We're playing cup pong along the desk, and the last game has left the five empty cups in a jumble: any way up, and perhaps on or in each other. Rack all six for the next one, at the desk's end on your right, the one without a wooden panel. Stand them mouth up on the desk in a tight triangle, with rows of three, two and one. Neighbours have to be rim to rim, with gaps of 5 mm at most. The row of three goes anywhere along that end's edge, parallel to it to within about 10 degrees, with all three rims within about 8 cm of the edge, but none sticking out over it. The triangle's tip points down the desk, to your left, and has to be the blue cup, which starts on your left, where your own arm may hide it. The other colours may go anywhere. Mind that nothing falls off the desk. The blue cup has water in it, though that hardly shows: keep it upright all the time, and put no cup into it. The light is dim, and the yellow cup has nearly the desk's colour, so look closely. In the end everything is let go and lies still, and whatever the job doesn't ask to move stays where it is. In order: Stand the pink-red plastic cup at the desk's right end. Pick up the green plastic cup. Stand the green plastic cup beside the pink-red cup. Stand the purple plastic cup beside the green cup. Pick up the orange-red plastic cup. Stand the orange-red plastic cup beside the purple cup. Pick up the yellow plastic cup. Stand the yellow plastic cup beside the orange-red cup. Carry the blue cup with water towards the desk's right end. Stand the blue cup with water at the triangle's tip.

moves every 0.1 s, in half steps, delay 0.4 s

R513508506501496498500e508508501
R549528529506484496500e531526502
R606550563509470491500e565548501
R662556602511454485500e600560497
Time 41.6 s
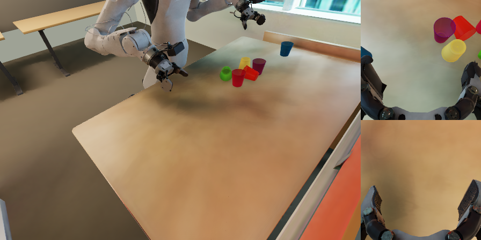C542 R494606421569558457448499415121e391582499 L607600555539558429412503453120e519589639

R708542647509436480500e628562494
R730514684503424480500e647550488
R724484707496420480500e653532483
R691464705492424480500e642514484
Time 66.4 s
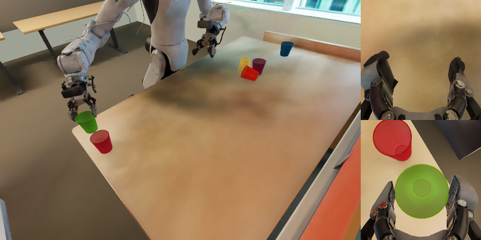C542 R389628400516571432403501478080e381579522 L518606487456549425416507554084e542595611

L511502497500498500500e501500498
L542506493501492496500e503500497
L589512487504482493500e506498496
L635516486508470490500e511498493
L676514489508462490500e513496492
L710512502508456490500e516496491
L739510523508448488500e516496491
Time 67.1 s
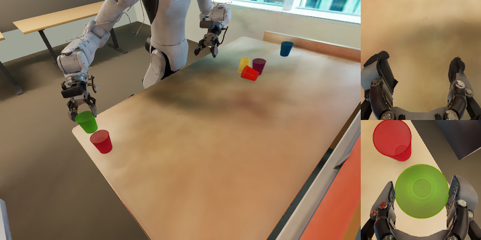C542 R389628400516571432403501478080e381579522 L524607486459550424415508551084e543595611

L752506546509444491500e518496491
L758502573510440495500e518494489
L757498600509438497500e521494488
L744498628508436501500e518494489
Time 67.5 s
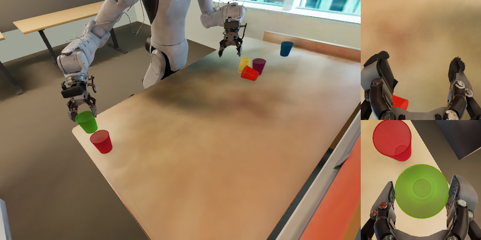C542 R389628400516571432403501478080e381579522 L560609486485556419405513527084e545594609

L726500651505436504500e518494491
L699504667503438509500e518494491
L668510674502440513500e518494491
L638514674500444513500e515494492
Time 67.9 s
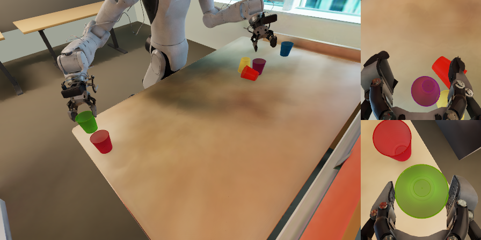C542 R389628400516571432403501478080e381579522 L611610502520562424402516487084e549593608

L607520666497450514500e513494494
L580524651497456516500e511494493
L556524628495462515500e511496493
L537522603494470513500e508496494
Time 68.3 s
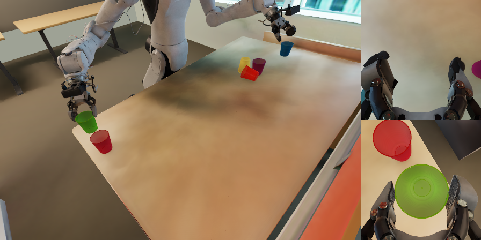C542 R389628400516571432403501478080e381579522 L649611536545566440415511448084e552592606

L523520577497478509500e506498496
L511514544498486506500e503498497
L504506514499494504500e501500498
L499506502
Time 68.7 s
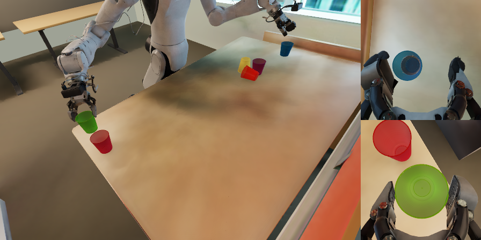C542 R389628400516571432403501478080e381579522 L666616567555570454435502424084e554591605

L498504499
hold
hold
R504506495
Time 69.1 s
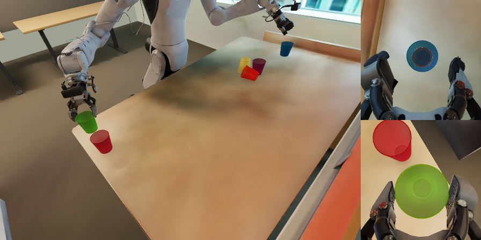C542 R389628400516571432403501478080e381579522 L667617573556571457439500421084e555591605

R509512491
R519520481
R523526474
R526528473
R525528475498500499490
R518526483
